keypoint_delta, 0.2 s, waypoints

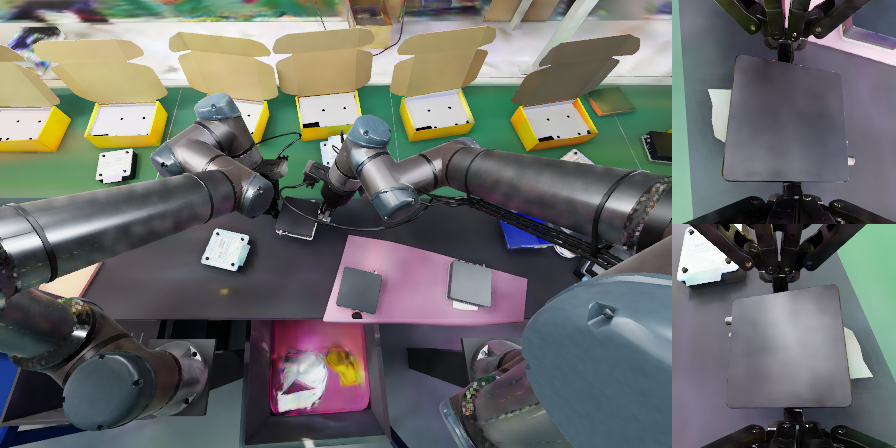R -42 690 304, -35 92 -17, 25 27 93, 0. L -165 692 321, 22 92 -32, -23 -27 -94, 0. Camera 750, 0 92 39, 100 0 0

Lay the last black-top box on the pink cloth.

R498491500499500506497498498 L504489499504500506503498498
